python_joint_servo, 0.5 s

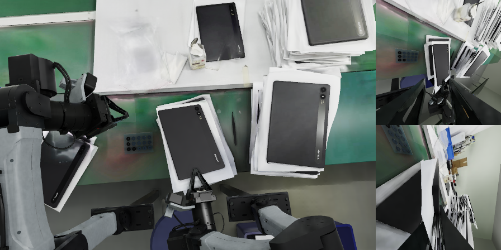R joints 100 90 38 -55 74 34, 129 -22 107, 96 8 -25, 27 -26 93, 7. L joints 5 89 96 -92 33 -12, 280 163 252, 12 -54 -83, 24 -80 56, 46. Camera 145 1 766, 20 -2 -98, -8 -100 0
right.servo_j([1.739, 1.570, 0.664, -0.954, 1.299, 0.589])
right.gripper.move(0.007)
left.servo_j([0.091, 1.562, 1.677, -1.602, 0.582, -0.211])
left.gripper.move(0.046)

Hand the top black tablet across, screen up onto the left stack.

right.servo_j([1.616, 1.462, 0.724, -0.343, 1.371, 0.122])
right.gripper.move(0.000)
left.gripper.move(0.045)
